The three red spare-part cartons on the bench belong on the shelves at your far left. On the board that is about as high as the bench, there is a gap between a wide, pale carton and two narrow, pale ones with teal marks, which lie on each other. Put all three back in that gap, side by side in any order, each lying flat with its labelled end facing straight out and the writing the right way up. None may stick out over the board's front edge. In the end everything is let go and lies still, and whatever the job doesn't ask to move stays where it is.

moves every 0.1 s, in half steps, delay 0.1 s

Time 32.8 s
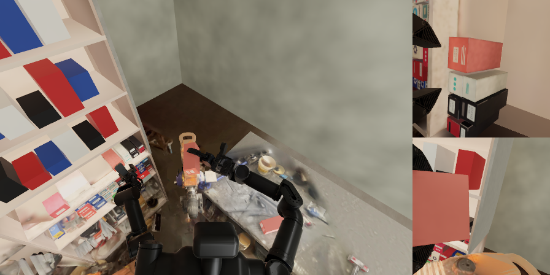C549 R474729414415519549529595513082e596713327 L361784420449550570572480567064e422769299

R462478502505494514490 L546478475512510482500
R462472505506494515490 L557474473514512478500
R466476504505496514490 L545474476512508482500
R468478503506496513490 L547478477512508482500
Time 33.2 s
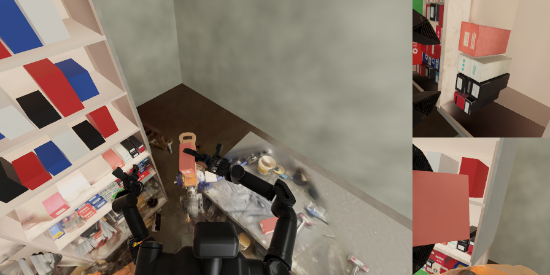C549 R468729414412512546521596515082e590717329 L371779415461549578572464559069e426772294

R468476503506496513490 L556472476514512478500e510514469
R471478501505496511490 L546476478512510482500e499510467
R474480498504496509490 L539480473510508483500
R478478500503496508490 L553472471514510478500
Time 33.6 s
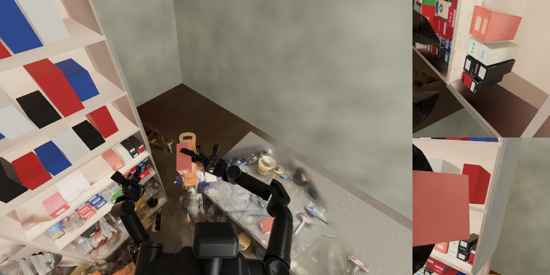C549 R463730415411506545516597518082e586719330 L381774411474546585570449549069e429774289

R483478500503498508490 L545476476512510482500
R480476499503498508490 L545476476512510482500e499508467
R478476500504498509490 L555470474514512478500e496508456
R482474498506498508490 L543484475509508484500
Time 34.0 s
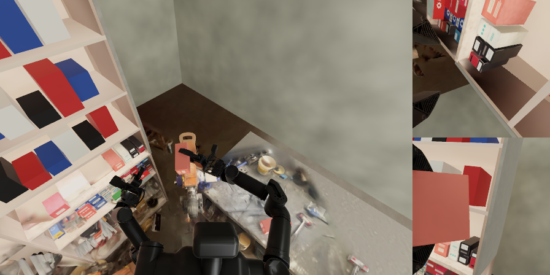C549 R460730415410503544513597518082e583721330 L392767407488540591565434538069e432776285

R482478498505496507490 L543482475510508483517
R481478501503496508490 L558472475513512476517e502506457
R481476501503498508490 L546478478511510480514e487504450
R480476499503498508490 L546486475509510484505
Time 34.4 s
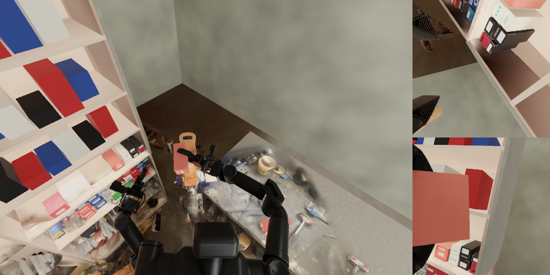C549 R458730416409501542510598520082e580721331 L401761402499532595557422527083e433778278

R480476499504498509490 L559476473512512479500
R483476500504498509490 L549478476512510482500e498502455
R482478498503498508490 L547478477512510482500e488500445
R480478499503496508490 L560478471511514480500
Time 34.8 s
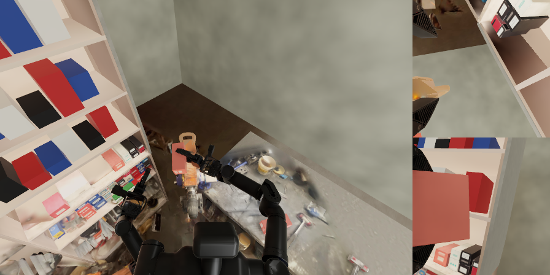C549 R455730416409497541507598521082e577722332 L410756398509522597547413516086e434779270

R482478498503496508490 L553482475507512483500
R487478499503498505490 L550480477511510480500e500498454
R492476498 L558470475514512478500e496494445
R493474497 L555486474509512484500
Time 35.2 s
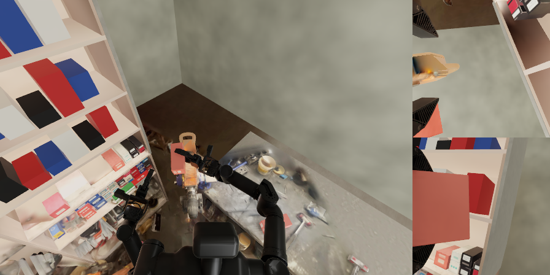C549 R453731416409496540505598521082e575723332 L420750393519511598535406504086e435779262

R493472497 L553482475509512482500
R493472497 L559474473513514476500e504494456
R496476498 L553478478511512480500e489490452
R497484499 L553486475509512484509
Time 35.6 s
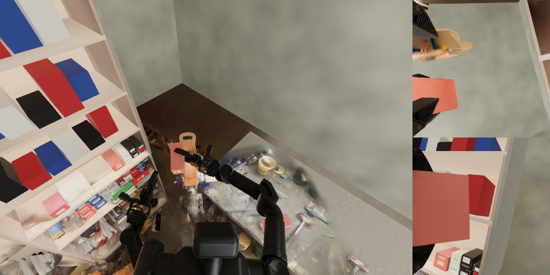C549 R453729416408495540504597522082e574723332 L430744388527499596522403493086e436778255

R499492498 L555478474511512480509
R500496500 L552478476511510480508e498490462
L533488487505506489500e472486463
L533498487501508494509
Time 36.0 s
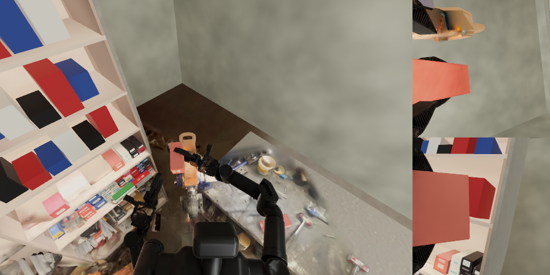C549 R452728416408494539503597522082e574722332 L439740384532488594510402484094e437776248

L530490487503508491508
L528488488505508489507e478488476
L525490490506506491500e465484473
L525500490501506494500
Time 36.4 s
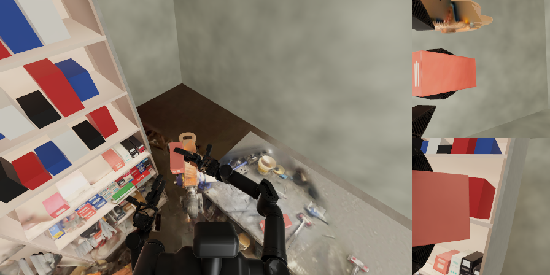C549 R452728416408494539503597522082e574722332 L443737382534482592504402480102e434775244

L522500492499506496500
L515496494502504496500e467484484
L515494494502504496500e458480481
Re501490502 L522502492499506496500
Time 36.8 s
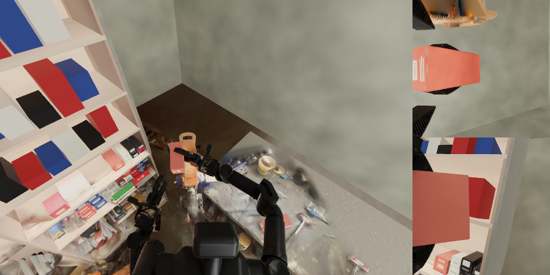C549 R452728416408494539503597522082e574722332 L445736381535479591500403478103e429772241

Re501490502 L519498492501504494500
L512498496e466482489
R498504497 L506500498e463482492
R498504497 L512506496
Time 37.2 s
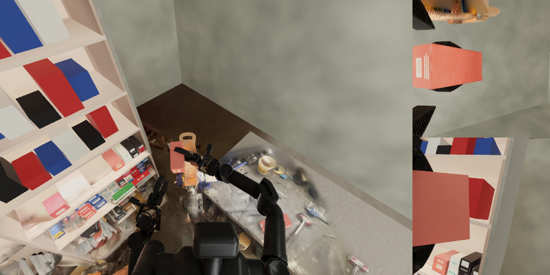C549 R453727416409494540503597523082e575721332 L447735381535477591498403476103e425770239

L508504497
L506502498
L506500498
hold
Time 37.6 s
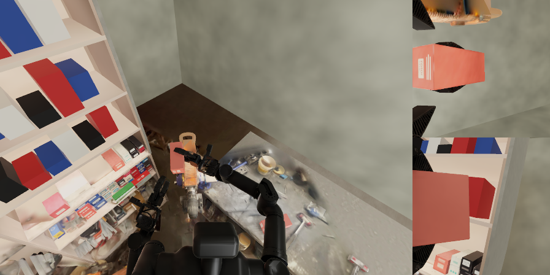C549 R453728416408494540503597522082e575721332 L448736380536478590498403477103e423769239

hold
hold
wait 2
L514496524500504500500
L529492546503508501500
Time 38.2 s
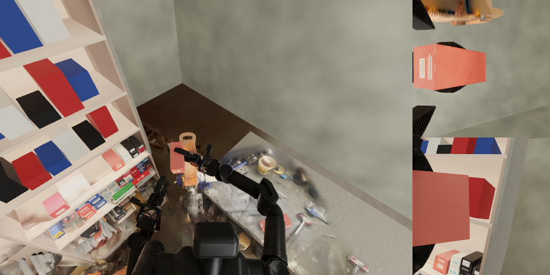C549 R453728416408494540503597522082e575721332 L448736381537478590497403478103e422769240

L533482562503506501500
L531478566e485518581
L521478541e484506550
L523480540
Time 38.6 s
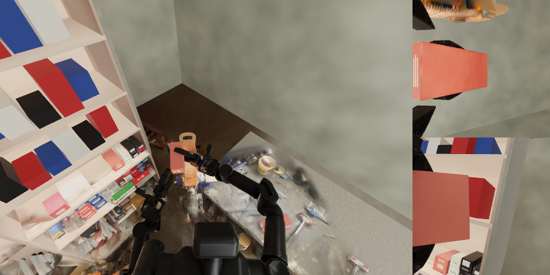C549 R453728416408494540503597522082e575721332 L454734391539478589497403478103e420773252

L524484556
L518482541
L514482531
L514488534
